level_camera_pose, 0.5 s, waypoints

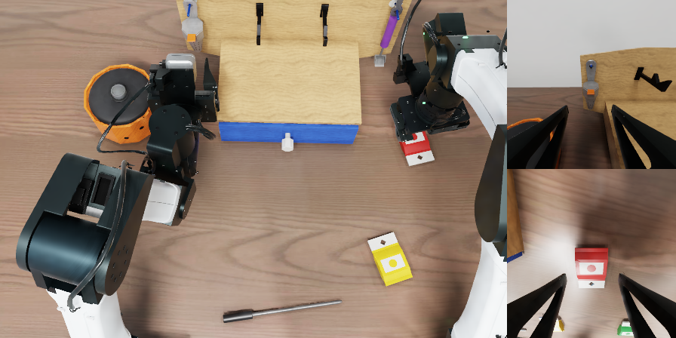R 278 873 396, 0 100 0, 97 0 23, 70. L -121 762 466, 2 10 99, 100 -1 -2, 61. Camera 915, -2 94 35, 100 2 0
R570718349500600500597500523070 L470690366502510599600499498061

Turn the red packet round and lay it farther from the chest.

R569724348500600499597500522070 L470690366502510599600499498062
